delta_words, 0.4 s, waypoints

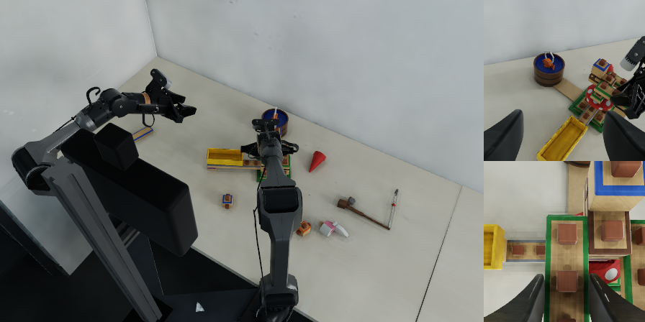R 74 1028 823, 3 86 50, 100 0 -6, 31. L -169 828 845, 73 50 46, 57 -8 -82, 57. Camera 1176, -1 79 61, 100 1 0

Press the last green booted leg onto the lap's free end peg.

R left 1 down 7 tipaway 0 close 31 L right 0 tipaway 0 open 1
